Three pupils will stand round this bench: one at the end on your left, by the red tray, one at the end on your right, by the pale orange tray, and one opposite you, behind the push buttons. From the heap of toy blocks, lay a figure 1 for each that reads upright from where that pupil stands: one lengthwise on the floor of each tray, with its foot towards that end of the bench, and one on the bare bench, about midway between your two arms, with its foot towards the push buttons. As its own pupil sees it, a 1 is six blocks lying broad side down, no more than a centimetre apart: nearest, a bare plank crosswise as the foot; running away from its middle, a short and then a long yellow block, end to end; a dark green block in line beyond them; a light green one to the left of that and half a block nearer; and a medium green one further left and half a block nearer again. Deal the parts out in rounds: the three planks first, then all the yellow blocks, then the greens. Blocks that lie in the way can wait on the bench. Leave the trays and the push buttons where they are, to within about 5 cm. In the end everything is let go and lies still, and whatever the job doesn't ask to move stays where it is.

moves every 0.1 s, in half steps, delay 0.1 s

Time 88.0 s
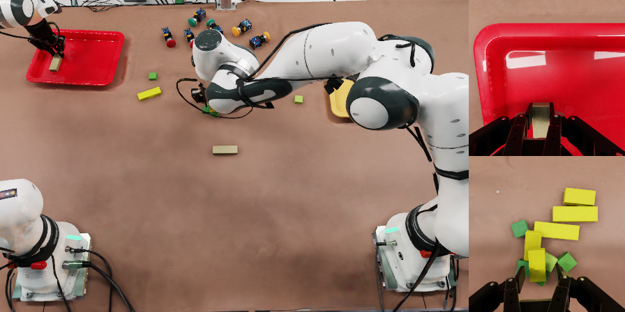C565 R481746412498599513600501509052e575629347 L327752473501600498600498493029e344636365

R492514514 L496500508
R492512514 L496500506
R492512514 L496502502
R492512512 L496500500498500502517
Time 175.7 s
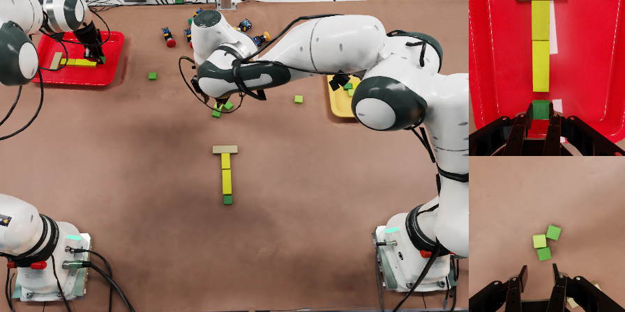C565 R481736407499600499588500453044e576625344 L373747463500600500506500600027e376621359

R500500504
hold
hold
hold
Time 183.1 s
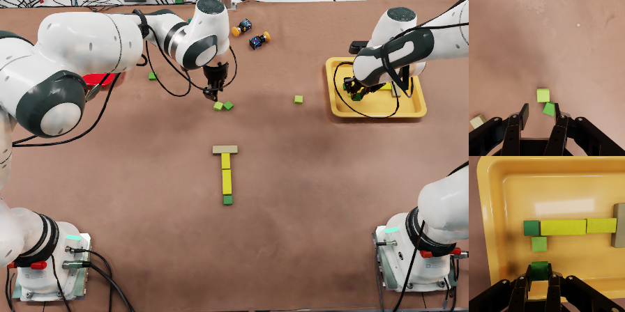C565 R608744417502600499600498499027e624595337 L485736414499600499542501591044e411616337

R512498502
R508504502
R506508504
R508512504
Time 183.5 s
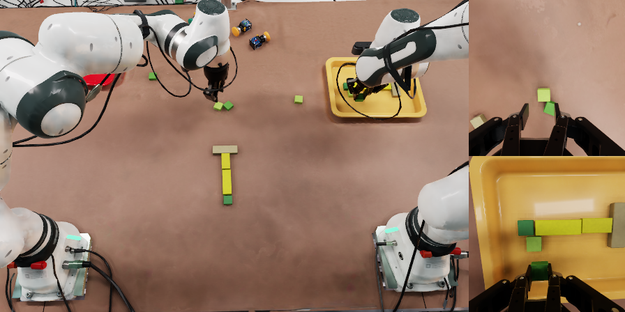C565 R609745416502600500600498499027e624595337 L485736413499600499542501591044e411617337

R506510506
R506508508
R504506510
R504504510
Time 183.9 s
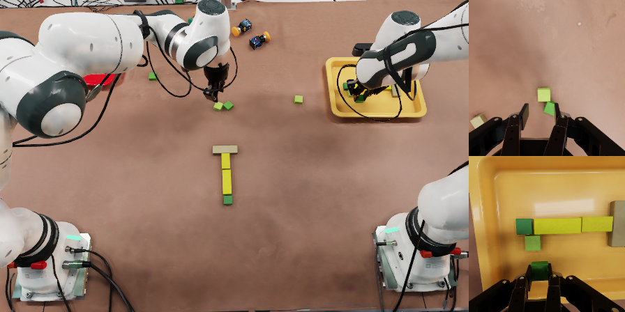C565 R610746416502600500600498499027e624595337 L485736413499600499542501591044e411617337

R504504510
R504504510
R502504510
R500504508
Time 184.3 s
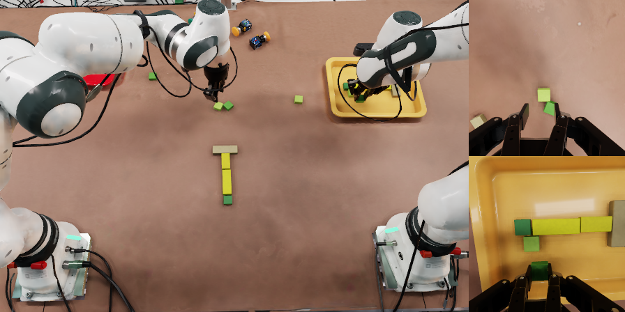C565 R611746416501600500600499497027e624595337 L485736413499600499542501591044e411617337

R496502508
R494500506
R494498506
R496498502
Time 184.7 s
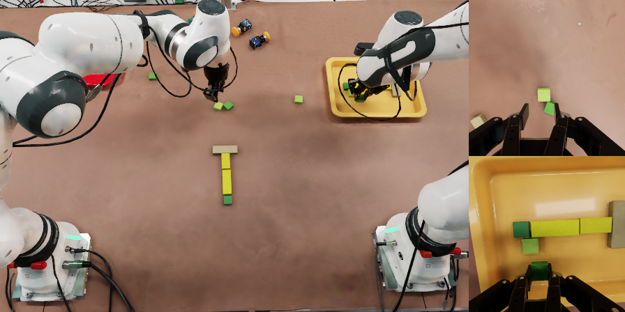C565 R610746417500600500600500496027e624595338 L485736413499600499542501591044e411617337

hold
hold
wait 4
R502502500494498500490 L502510504500500498500
R502506502490498502490 L506520508502500496500
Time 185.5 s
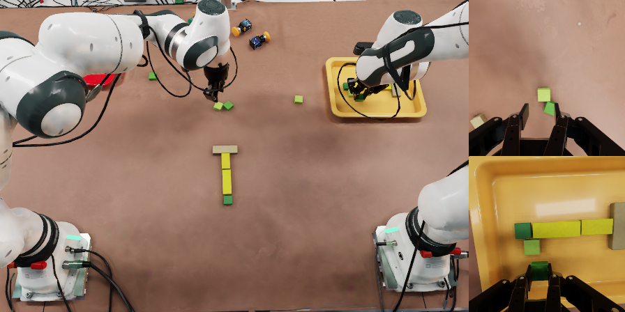C565 R610746417500600499600500497027e624596339 L485736414499600499542501591044e411617338

R502512504490498502490 L506548508
R502516506492500502490 L504572506
R502522508 L502580502
R504524506 L500578500
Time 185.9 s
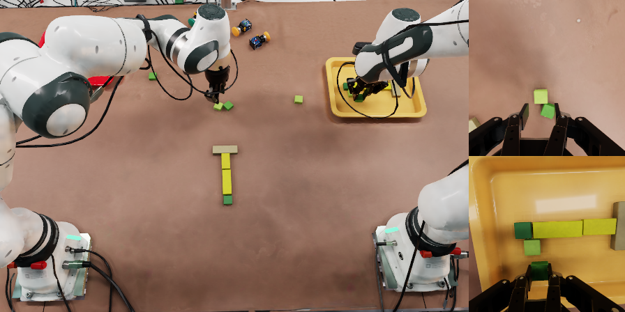C565 R610748418500600496600500497027e624597341 L486745414500600500542500591044e413620339

R504520506 L502558498
R504516506 L502540500
R504508508 L500524498498498498500
R504504506 L498516496496498500500
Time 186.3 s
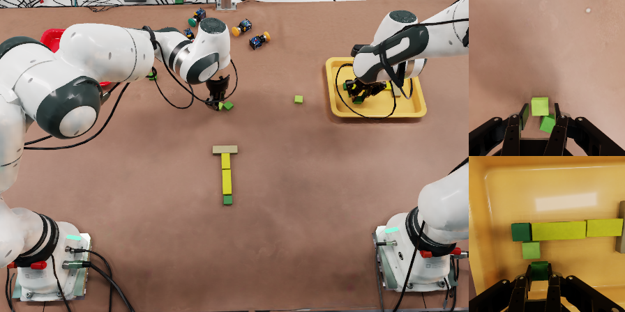C565 R610751418500600495600500497027e624598343 L485752414499600500542500591044e415623341

R504500506 L500510496
R504500504 L500508496
R504500504 L502506498
R504500504 L502504498
